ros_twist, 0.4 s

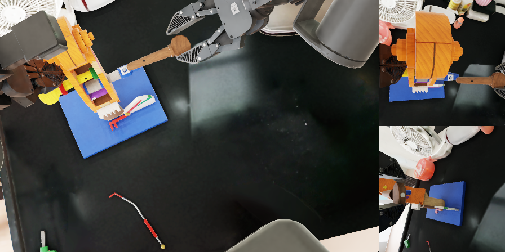R 428 -107 248, 21 68 -70, -97 8 -21, 39. L 468 101 272, 14 -35 -93, -99 4 -16, 2. Camera 190 1 928, 16 -8 -98, -46 -89 0

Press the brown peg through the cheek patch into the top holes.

right_twist: {linear: {x: 0.046, y: 0.022, z: 0.028}, angular: {x: 0.00, y: -0.04, z: 0.07}}
right_gripper: {position: 0.000}
left_twist: {linear: {x: 0.001, y: 0.000, z: 0.000}, angular: {x: 0.00, y: 0.00, z: 0.00}}
left_gripper: {position: 0.001}
